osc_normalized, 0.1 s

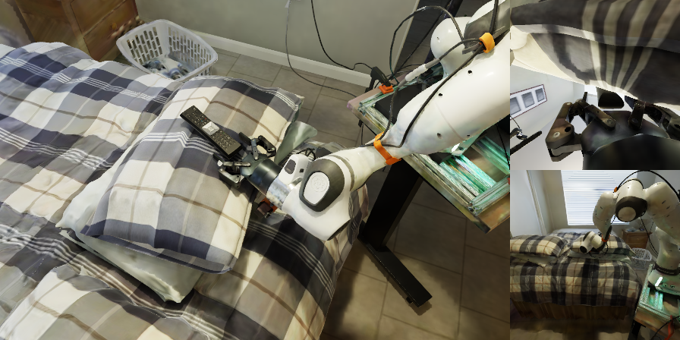R 632 -182 286, 25 -97 1, 97 25 -4, 86. Camera 908 390 1028, -32 -51 -80, -85 53 0

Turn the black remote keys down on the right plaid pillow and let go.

[0.000, 0.000, 0.000, 0.000, 0.000, 0.000, -0.90]
